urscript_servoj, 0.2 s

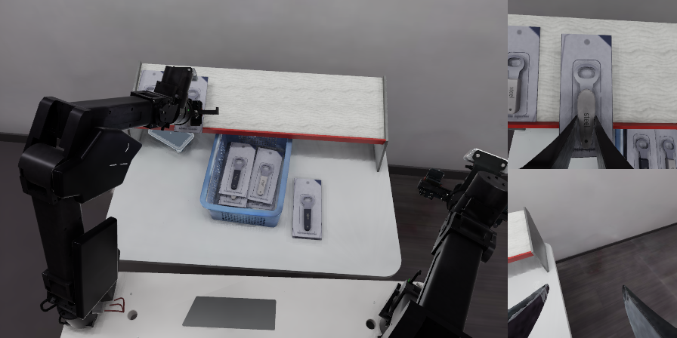R joints -32 46 23 -8 -8 -4, 258 -443 205, 78 -35 -52, -41 -91 -1, 88. L joints -20 109 73 -13 -11 -17, 474 155 145, 64 -6 -76, -2 -100 6, 20. Camera -215 -36 943, 55 2 -83, 5 -100 1
servoj([-0.5608, 0.7964, 0.4052, -0.1371, -0.1384, -0.0617]) # right
rq_move(0) # right
servoj([-0.3542, 1.8973, 1.2719, -0.2188, -0.1966, -0.2904]) # left
rq_move(198) # left

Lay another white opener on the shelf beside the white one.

servoj([-0.2394, 1.9680, 1.3614, -0.1984, -0.1011, -0.1863]) # left
rq_move(255) # left
